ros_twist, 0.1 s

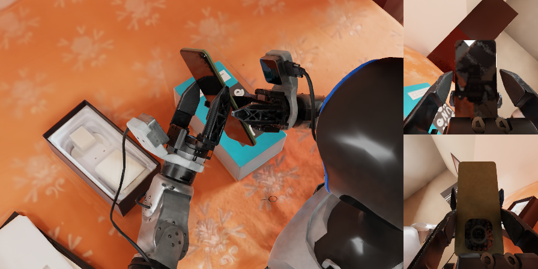R 250 -29 175, 42 79 44, 74 -1 -68, 73. L 274 -21 201, 39 -81 43, -73 1 68, 80. Camera 6 225 786, 34 -29 -89, -65 -76 0

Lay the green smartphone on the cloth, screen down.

right_twist: {linear: {x: 0.000, y: 0.000, z: 0.000}, angular: {x: 0.00, y: 0.00, z: 0.00}}
right_gripper: {position: 0.032}
left_twist: {linear: {x: -0.001, y: 0.007, z: -0.002}, angular: {x: 0.00, y: 0.00, z: 0.00}}
left_gripper: {position: 0.082}
